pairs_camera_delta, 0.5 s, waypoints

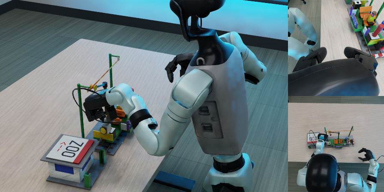R 120 -53 1558, -37 89 -28, -88 -24 41, 36, tips -12 59 127, -12 103 125, -47 42 56. L -120 81 1364, 12 83 54, -73 -30 61, 14, tips 9 70 124, 10 91 128, 46 40 54. Camera 861, 0 -87 -50

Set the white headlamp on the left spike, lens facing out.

R: position x=+0 y=+0 z=+0 grip=+7 thumb thumb_x=+0 thumb_y=+1 thumb_z=+0 index index_x=+0 index_y=-1 index_z=+0 | L: position x=-21 y=+12 z=+7 rotation rx=+3.1 ry=-11.2 rz=-6.6 grip=-14
